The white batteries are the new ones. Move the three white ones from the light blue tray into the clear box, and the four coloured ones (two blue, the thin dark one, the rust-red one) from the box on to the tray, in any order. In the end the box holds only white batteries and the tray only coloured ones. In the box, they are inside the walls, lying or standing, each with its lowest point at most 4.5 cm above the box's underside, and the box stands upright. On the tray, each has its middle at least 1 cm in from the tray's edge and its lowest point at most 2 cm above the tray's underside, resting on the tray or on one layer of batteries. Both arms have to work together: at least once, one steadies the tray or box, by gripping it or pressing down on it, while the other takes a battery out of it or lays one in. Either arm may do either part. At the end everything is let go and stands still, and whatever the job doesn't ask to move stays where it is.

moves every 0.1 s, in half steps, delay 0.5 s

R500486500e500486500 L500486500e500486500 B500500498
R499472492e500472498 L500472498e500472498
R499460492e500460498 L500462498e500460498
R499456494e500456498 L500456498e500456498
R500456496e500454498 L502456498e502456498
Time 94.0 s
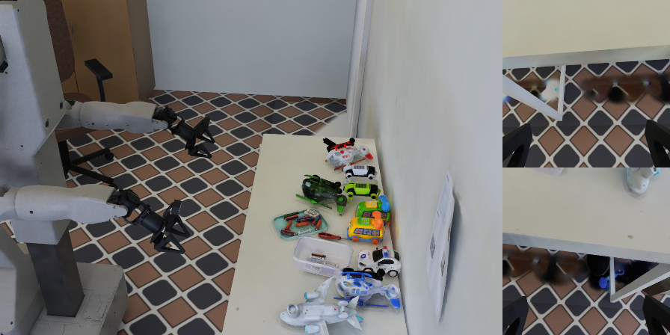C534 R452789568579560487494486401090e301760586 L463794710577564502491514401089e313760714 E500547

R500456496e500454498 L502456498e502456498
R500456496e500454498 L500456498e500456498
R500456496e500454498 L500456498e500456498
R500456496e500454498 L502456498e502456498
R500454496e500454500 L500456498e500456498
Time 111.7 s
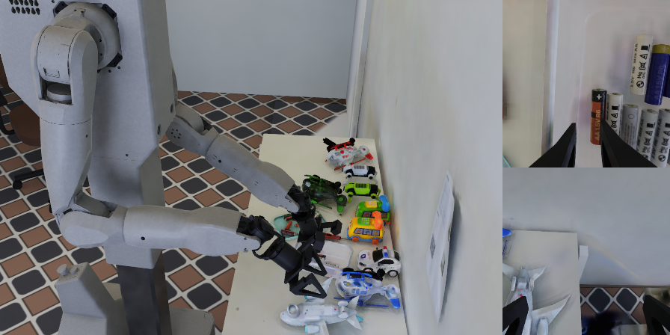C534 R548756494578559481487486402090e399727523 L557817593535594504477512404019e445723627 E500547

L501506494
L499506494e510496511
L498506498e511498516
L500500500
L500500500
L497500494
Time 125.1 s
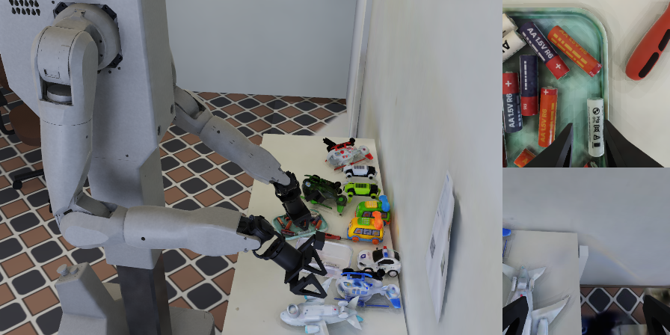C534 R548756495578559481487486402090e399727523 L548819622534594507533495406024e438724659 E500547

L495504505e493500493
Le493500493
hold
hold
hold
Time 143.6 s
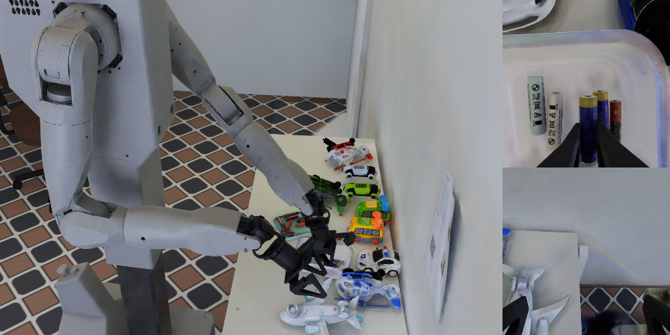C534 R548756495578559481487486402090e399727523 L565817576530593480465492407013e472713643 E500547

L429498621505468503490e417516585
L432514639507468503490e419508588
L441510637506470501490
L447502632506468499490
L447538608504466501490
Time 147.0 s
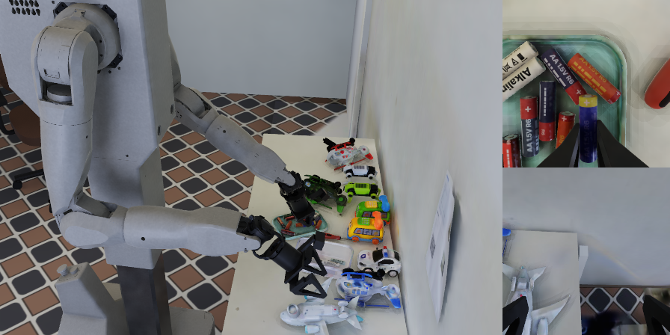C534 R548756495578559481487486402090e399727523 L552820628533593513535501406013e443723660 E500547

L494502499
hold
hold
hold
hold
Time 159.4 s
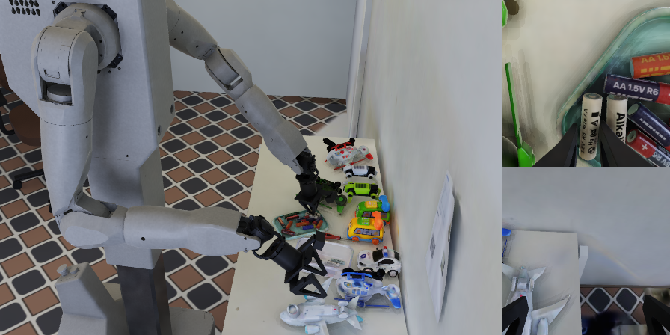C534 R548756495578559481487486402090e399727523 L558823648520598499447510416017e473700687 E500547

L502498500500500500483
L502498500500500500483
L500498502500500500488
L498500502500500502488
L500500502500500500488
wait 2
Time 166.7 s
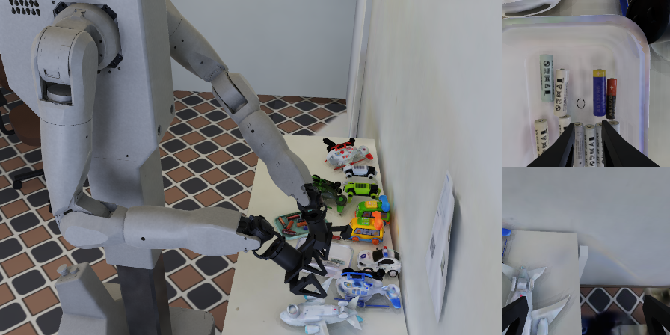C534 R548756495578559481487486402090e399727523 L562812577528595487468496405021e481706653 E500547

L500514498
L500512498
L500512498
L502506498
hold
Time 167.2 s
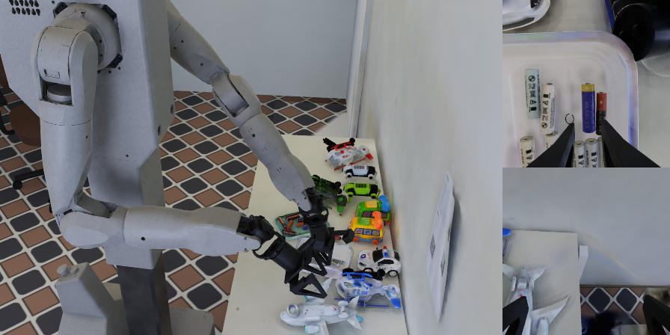C534 R548756495578559481487486402090e399727523 L563814574530594484467494406021e481707649 E500547

hold
hold
hold
hold
L504502499
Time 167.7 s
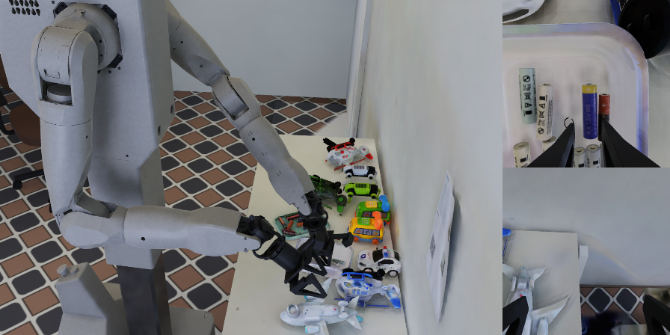C534 R548756495578559481487486402090e399727523 L563817574530594484468494406021e481707646 E500547

L506508499
L510510498500500502500
L509508494
L509506494498502500500
L505506495
L500512502
L498514502
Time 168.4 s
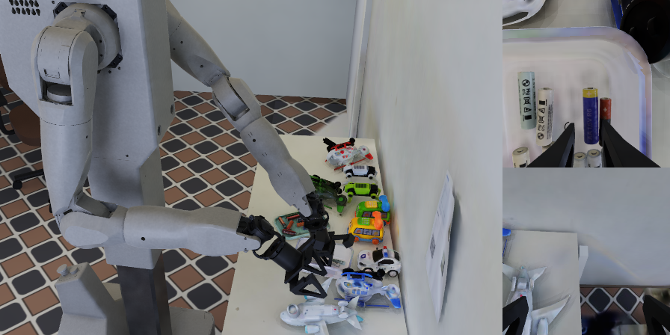C534 R548756495578559481487486402090e399727523 L564819574530594484467494406021e481707644 E500547

L496512499
L498506498
L496502499
hold
hold
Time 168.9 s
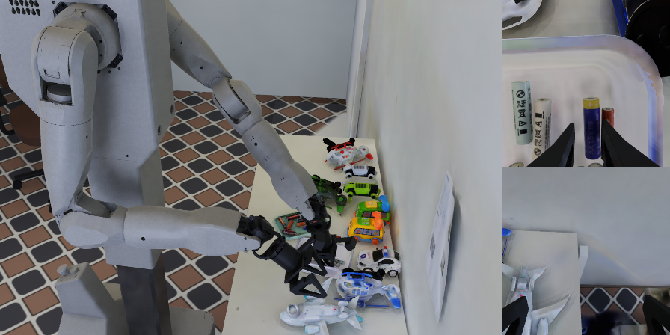C534 R548756495578559481487486402090e399727523 L565821573529594482467493406021e482706640 E500547

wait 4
L500500502
L500498502
L501500506
L501500508
L504500510
L504500513
L504500512
L502502510
L501502506
L501504504
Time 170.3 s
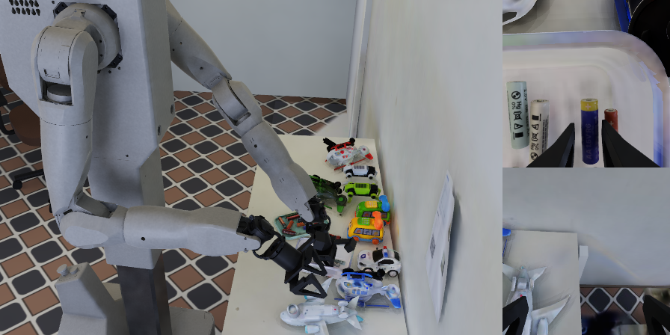C534 R548756495578559481487486402090e399727523 L565822573529594482467493406021e482707639 E500547

L501504504
L501504504
L503502504
L500500500
hold
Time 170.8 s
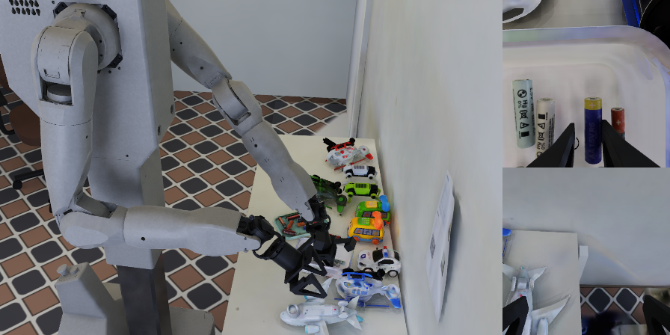C534 R548756495578559481487486402090e399727523 L565823575529594482467492406021e482707639 E500547

hold
hold
L502500500500500500480
L500500500500500500480
L500500500500500500488
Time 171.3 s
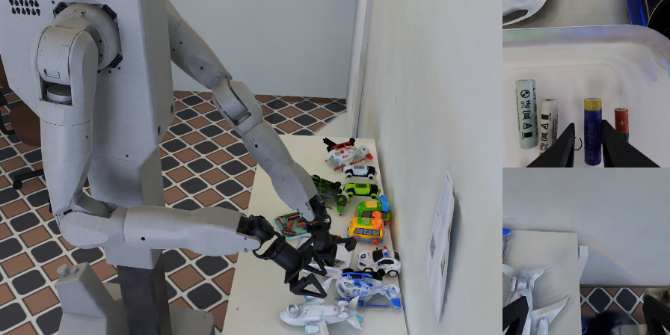C534 R548756495578559481487486402090e399727523 L566823575529594482467492406021e482706639 E500547

L500500500500500500488
L500498500500500500488
hold
hold
hold
hold
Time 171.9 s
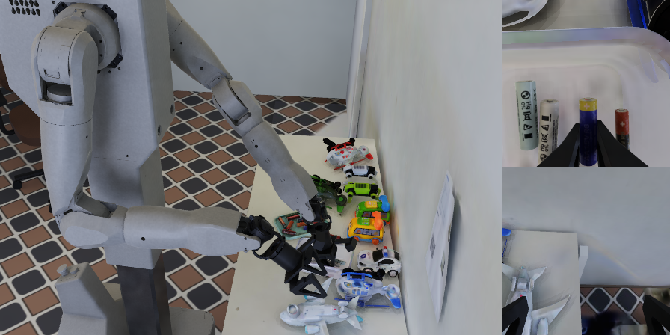C534 R548756495578559481487486402090e399727523 L566823575529594482467493406013e482706639 E500547

R491506520500492502460 L500478502
R482512539501484504460 L501458504
R463526571503472506460 L501424506
R453532583501466506460 L504404513
R446536594501462508462 L501386518500504500490
R445536594501460508478 L496380525500508500490
R448530592501460506500 L475408559502512500490e484480612
R448532590501460506500 L461438596504512497490e472478626
R448532592501462508500 L443480625506512499490
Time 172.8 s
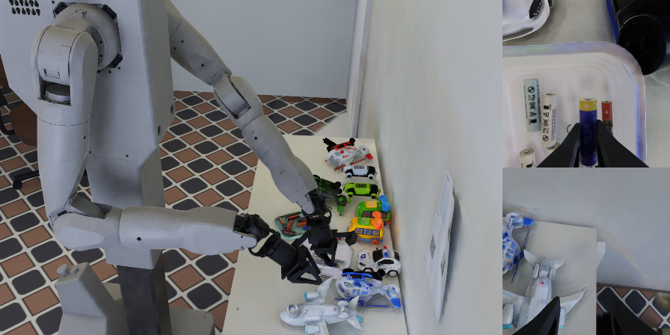C534 R545759505579561493501488401031e394727520 L566813574530594482466493406013e483705648 E500547

R448532594501462508500 L427506638506512501490e457468633
R451530595501460506500 L430506639506512501490e454462629
R453530595501460506500 L433498635504510499490e453454623
R456530590501460506500 L435498636504510497490e452448617
R460528588501462504500 L433502637504512497490e449446612
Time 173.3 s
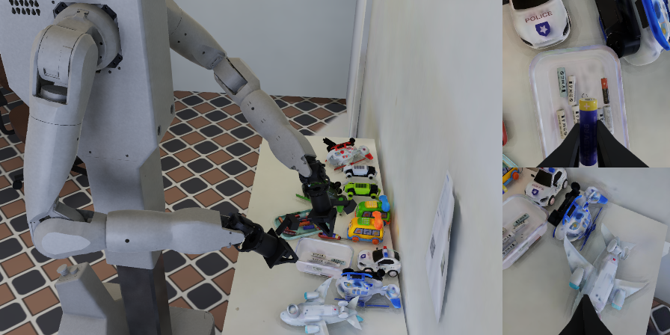C534 R532768531572566522536492407000e385724510 L562790582530593479459493409013e481700672 E500547

R468536588501462504500 L441542619506512499490e458464576
R474544591501462506500 L451576599506514499490e468486540
R505554578501478504500 L472592553506510499490
R535558563 L490586514502506500490
R539550550 L500566488
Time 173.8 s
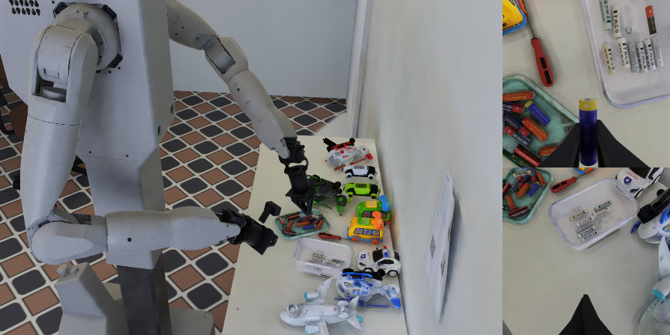C534 R518777558555569547567497425000e386722503 L547791610528594480450496413013e472693697 E500547

R529534544 L503550483
R518512523 L505524491
R507502507 L502508500
hold
R503498495 L502496500
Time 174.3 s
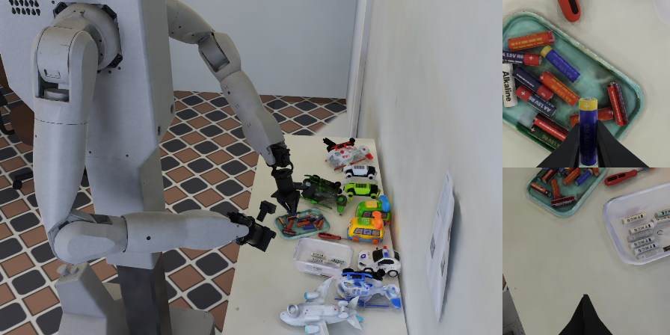C534 R516791576542571556580500440000e395724505 L538810628527595482443500418013e466692703 E500547

R504498497 L502496500
R504498497 L502496500
R504498497 L502496502
L502496500
hold
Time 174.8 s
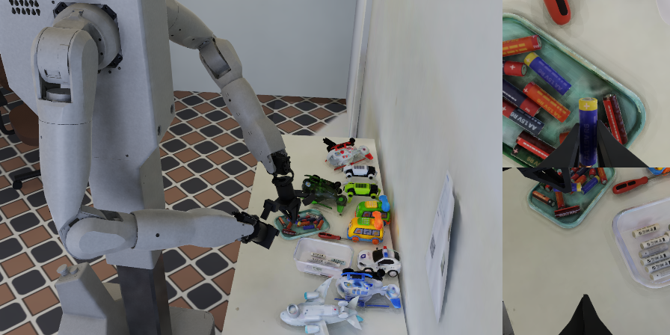C534 R518794582541570558581501441000e399725511 L539815626527594481442500418013e467695699 E500547

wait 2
L509506494500490500490
L516516489500478502490
L520522485500472502490
L510526476498476502490
L499518482498488500490
L497510494
L498504502
hold
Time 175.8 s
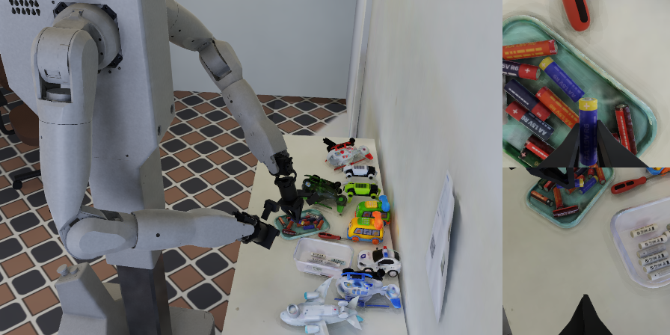C534 R518794582542570558581501441000e399725511 L542816626529594484451501413013e467697697 E500547

hold
hold
hold
hold
hold
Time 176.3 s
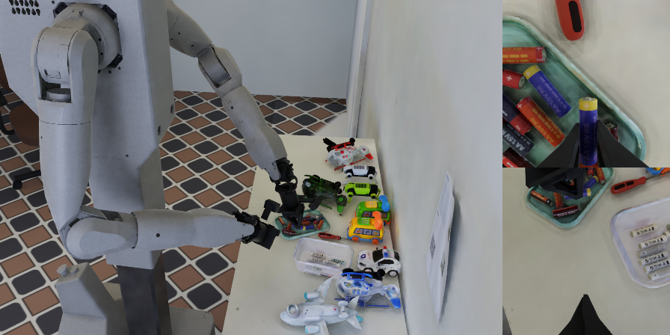C534 R518794582542570558581501441000e399725511 L543819623530594485457499410013e466701692 E500547

hold
L497506505
L497512507
L497516507
L494520499
L493512493500500502514
L493506493500500502509
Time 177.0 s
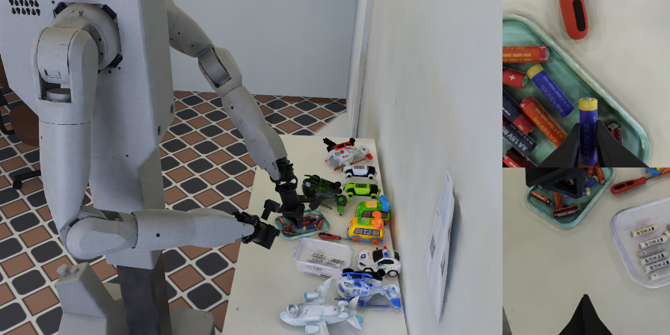C534 R518794582542570558581501441000e399725511 L543819623530594485458500409013e466701692 E500547

L495500497500500502507
hold
hold
hold
hold
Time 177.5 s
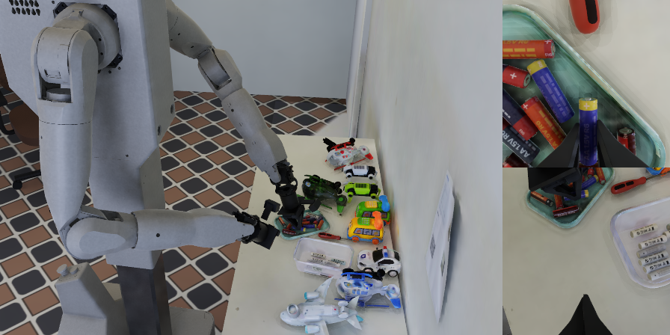C534 R518794582542570558581501441000e399725511 L543822625530594486458500409017e466702691 E500547

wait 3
R507504521 L500478498
R515508544 L500458498
R522512563 L508444509501506504500
R524506587 L519442529503508508500
R523504581 L528446536503506508500
R526506571 L544462547503506506500
R525508569 L547480553501508508500
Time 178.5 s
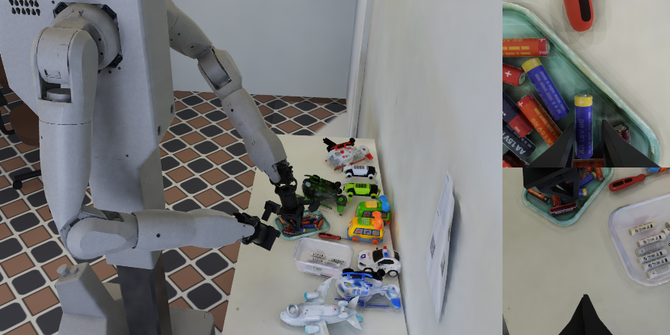C534 R519796581542571556580500440000e400726512 L542821624529595486458500409021e467701691 E500547

R524510571 L551492567506508509500
R526514571 L552496569505506507500
R529518576 L553498566505506507500
R528514574 L546498555505506505500
R524520557 L532508535
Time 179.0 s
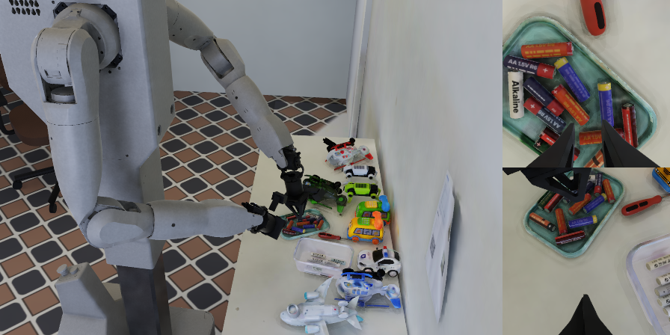C534 R525798598542571557580500440000e408727524 L545811630521597485452497412021e469695697 E500547

R518526538 L517516505
R514530524 L505522491
R509526517 L500520490
R506516513 L504512497
R504512512e520494499 L502504502
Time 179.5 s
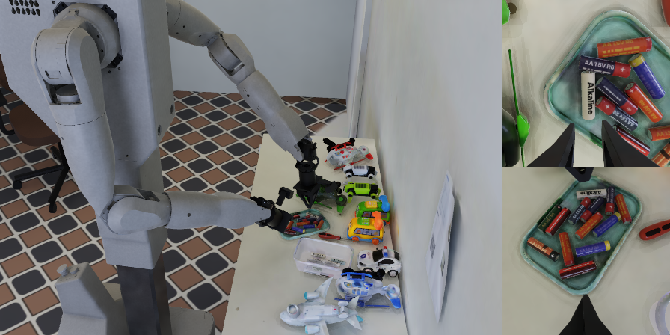C534 R531804613542571557580500440000e417726536 L555813646513599489448497415021e476691696 E500547

R501512508e517494495
R503510504
R504510499 Le510490500
R502512502 Le512488500
R500512502 L504496499
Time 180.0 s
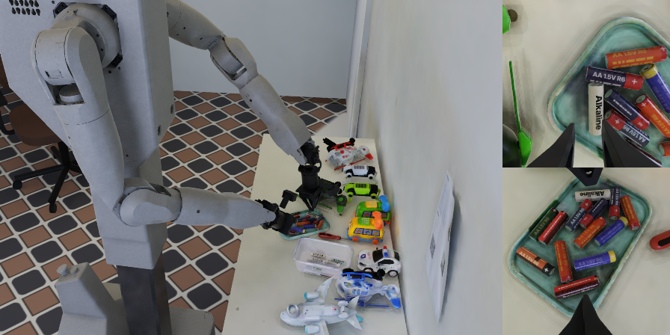C534 R534811617542571556580500440000e423725542 L557816645513599489448497415021e478692693 E500547

R501504506 L515488495
R501498506 L510492498
R503494506e507496493
R501496504e507498493 L494502503
R503494504 L496502501
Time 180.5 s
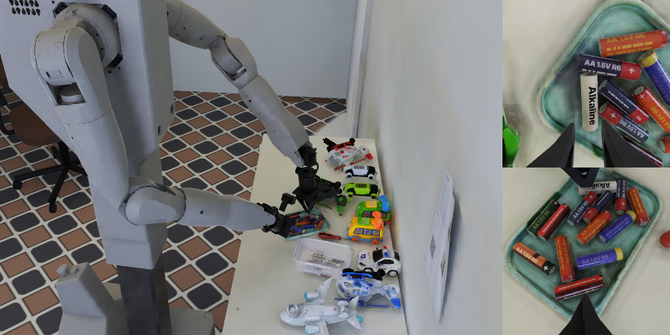C534 R533815617542571557581500441000e426724542 L554818645511599489447496415021e478692693 E500547

hold
R499498504
hold
hold
hold
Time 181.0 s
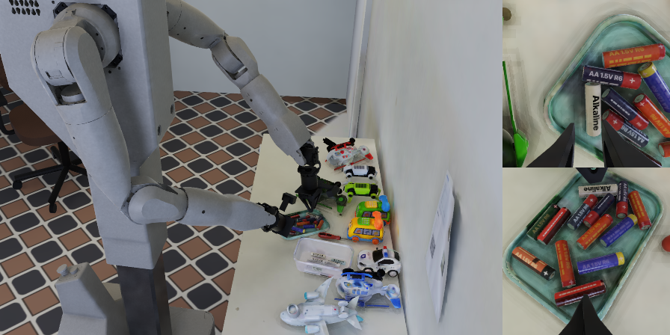C534 R534815619542570557581500441000e427724542 L556817645513599488447497415021e479691692 E500547

R501502494
R500504488
R502504486
R501506484
R501506484
R501508492
R503510495e515494493
R502510498e515494493
R506500499
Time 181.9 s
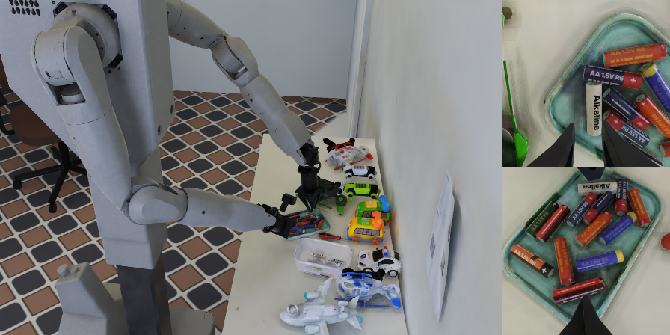C534 R534816618542570557581499441000e428724542 L556817645513599488447497415021e479691692 E500547

R504498499
hold
hold
hold
R504496499
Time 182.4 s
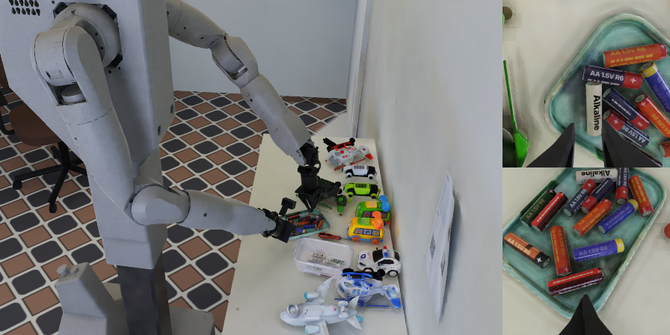C534 R533818616541571557581500441000e429724540 L556817645513599488447497415021e479691692 E500547

R502496500
hold
hold
hold
R500502498
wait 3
R493508497
R491512495
R493510497
R496504501
R496504501
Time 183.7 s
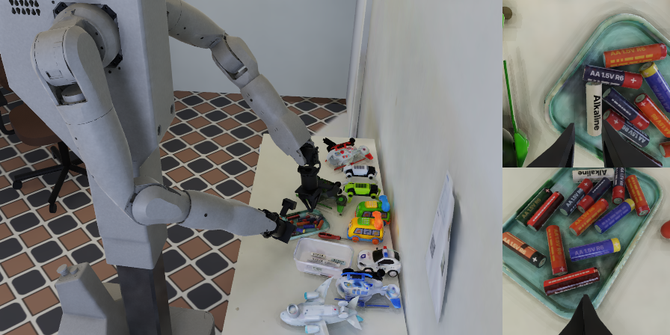C534 R534819616542570557581500441000e430724540 L556817645513599488447497415021e479691692 E500547

R496504499
R494506499
R494506499
R493508497
R493508497
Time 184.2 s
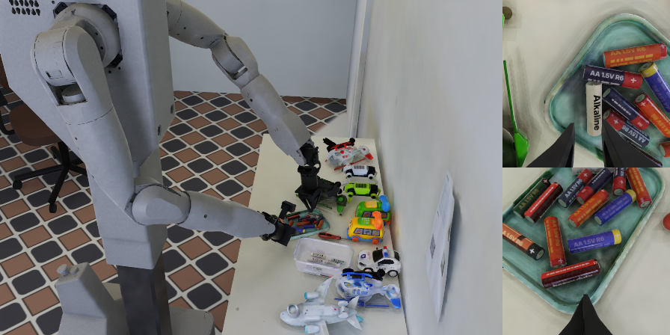C534 R533821614542570557581500441000e430724540 L556817645513599488447497415021e479691692 E500547

R493510495
R493510495
R491510495
R493510495
R491510495
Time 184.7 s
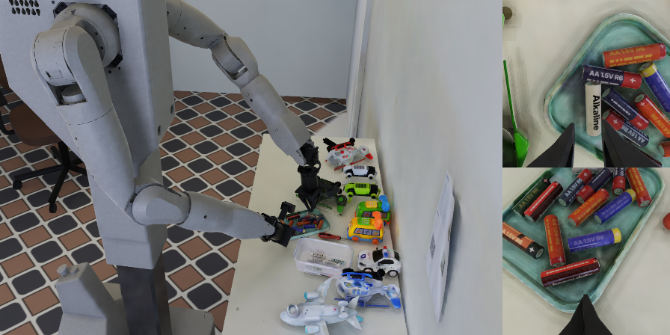C534 R533821614543569558581499441000e430724540 L556817645513599488447497415021e479691692 E500547

R491504497
R492496501
R491496510
R493498517
R494502515
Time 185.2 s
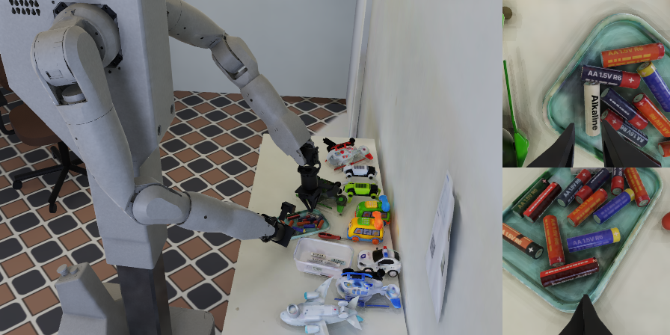C534 R534821614543569558581500441000e430723540 L556817645513599488447497415021e479691692 E500547

R494508511
R493512509
R493512505e510496500
R490510500e505496495
R488510498
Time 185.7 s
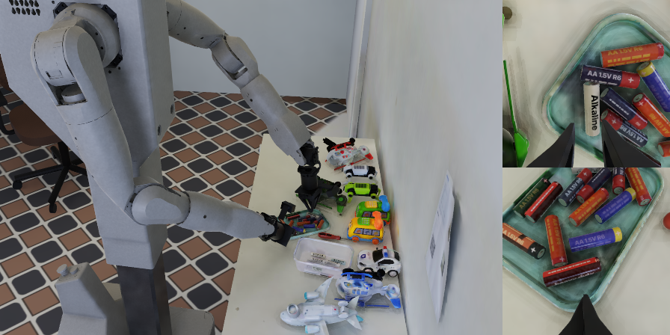C534 R533821615543570557580500440000e430724541 L556817645513599488447497415021e479691692 E500547

R489508496
R489508496
R489508498
R491506497
R494504499
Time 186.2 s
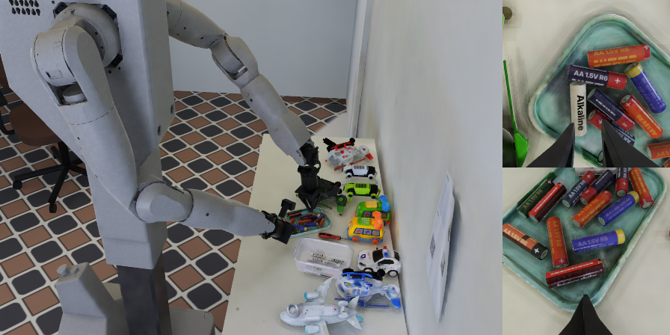C534 R534821618544569558580499440000e431723542 L556817645513599488447497415021e479691692 E500547

R494504499
R494504499
R494504499
R494502499
R494502499
R496502499
R496502499
R496502501
R496502499
R496502499
hold
R496504499
R496504499
R496504499
R496504499
R496504499
R496504499
R496502499
R498502498
R496504499
R496504499
R496504499
R496502499
R496502499
R496504499
R496502499
R498502498
R496490499
R496478499
R503468504
R520462511503498493500
R527464518503498493500
R532468519503500493500
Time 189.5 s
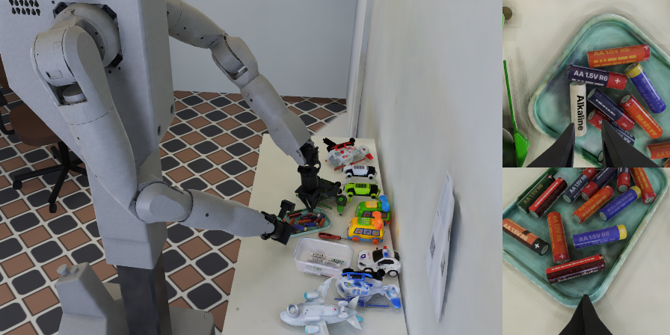C534 R533822617543570557580500440000e431723542 L556817645513599488447497415021e479691692 E500547

R532470521503502493500
R530472521503502493500
R527474516503500493500
R524478508503500493500e515494495
R523478506503500493500
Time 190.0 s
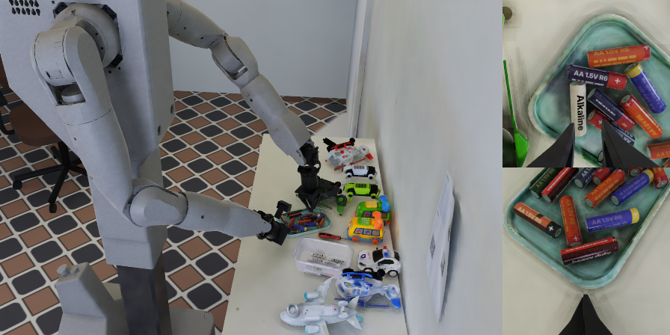C534 R529822616540572556581501441000e428724539 L556817645513599488447497415021e479691692 E500547

R525478506503502495500
R526478500503502495500
R521480503
R511488504
R503494504
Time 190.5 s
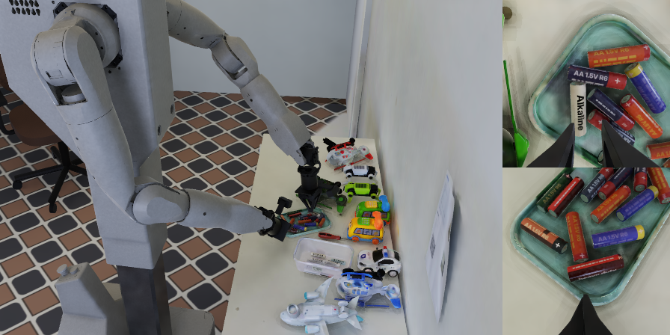C534 R530820620540572557582501442000e429724541 L556817645513599488447497415021e479691692 E500547

R500496502
hold
hold
hold
hold
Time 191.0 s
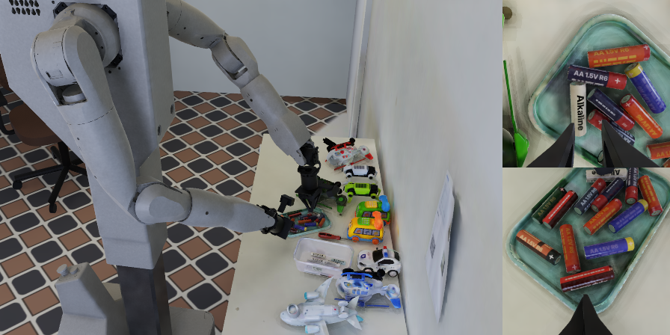C534 R532818620541570558581500442000e431723540 L556817645513599488447497415021e479691692 E500547

R505502503
R509504507
R509506505
R505508505
R504508510
R503506506
R501508504
R498514500
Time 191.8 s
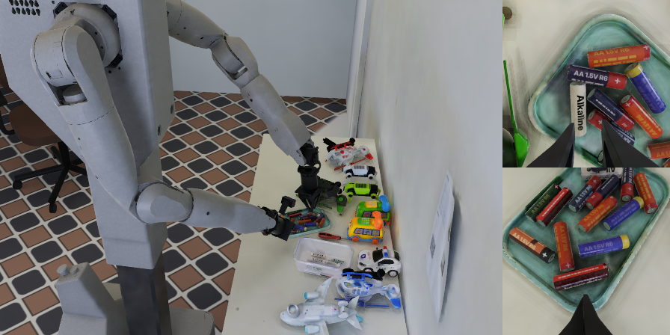C534 R533819619542571557581500441000e432723541 L556817645513599488447497415021e479691692 E500547

R498512500e512494500
R500500500500500500500
R500500500
hold
R499502496
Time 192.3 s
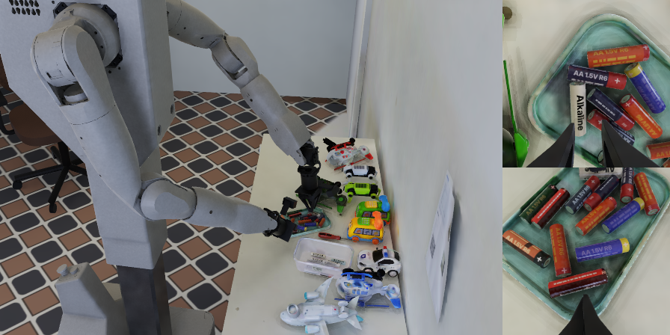C534 R535821620542570558581500442000e434722543 L556817645513599488447497415021e479691692 E500547

hold
hold
hold
R497500494
R494500491
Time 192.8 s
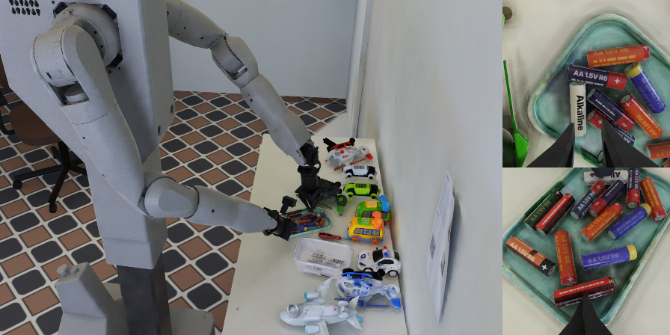C534 R535821622542569559581500442000e435721543 L556817645513599488447497415021e479691692 E500547

R494508489
R495514493
R494516499
R500500500500500500500
R500500500
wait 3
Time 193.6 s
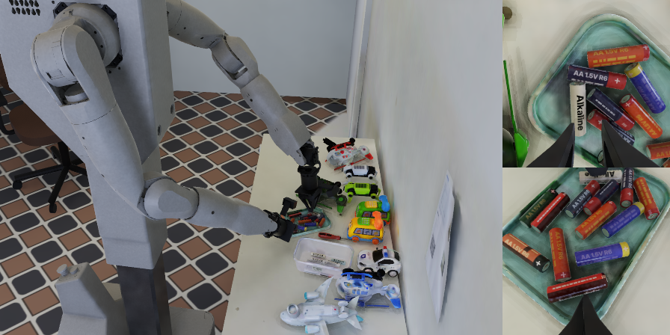C534 R535821621543568560581500442000e436722543 L556817645513599488447497415021e479691692 E500547

hold
R496504499
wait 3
R495510495
R493510495
R493510495
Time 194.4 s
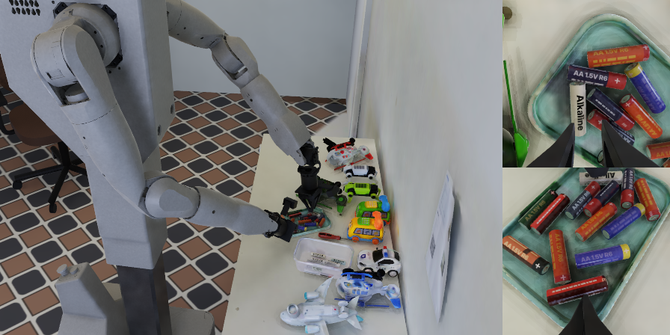C534 R536821621543567560581500442000e436721543 L556817645513599488447497415021e479691692 E500547

R493510495
R489510494
R486510488
R481512485
R479514481
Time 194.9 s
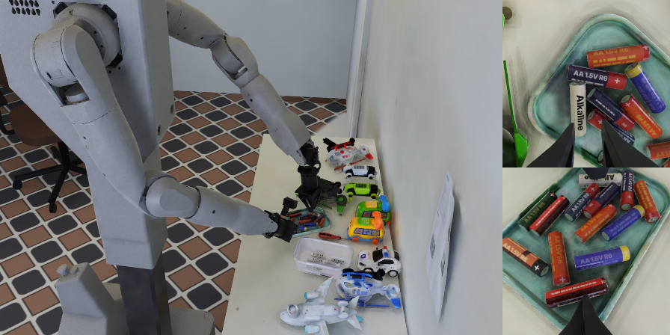C534 R536821622544567560581499442000e436721544 L556817645513599488447497415021e479691692 E500547

R479514481
R478516479
R478516477
R478518477
R478518479
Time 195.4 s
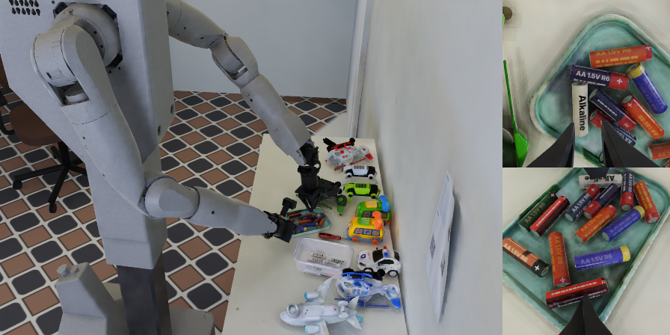C534 R535821621544566561581499442000e436721543 L556817645513599488447497415021e479691692 E500547

R481520483
R483520484
R483520484
R481520485
R481520485
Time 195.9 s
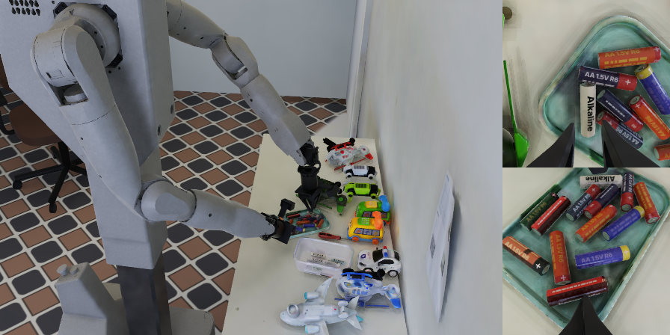C534 R534821620545565561581499442000e434722541 L556817645513599488447497415021e479691692 E500547

R481522485
R483520484
R483520484e500498490
R483520484
R483518484
R485518484
R483518484
R483518484
R485518484 L502504500
R485520484 L506508499
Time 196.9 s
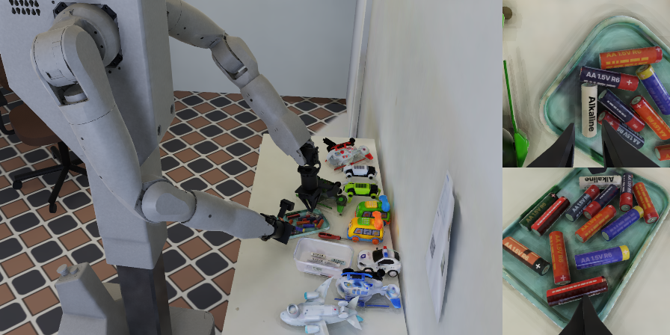C534 R534821620545565561581499441000e434722540 L556817645513599488447497415021e479691692 E500547

R485520484 L508512497498500502500
R485518484 L506512489
R483518484 L508508489
R485518484 L503506491
R485518484 L499506494
R485518484 L500506498
R485518484 L498506498
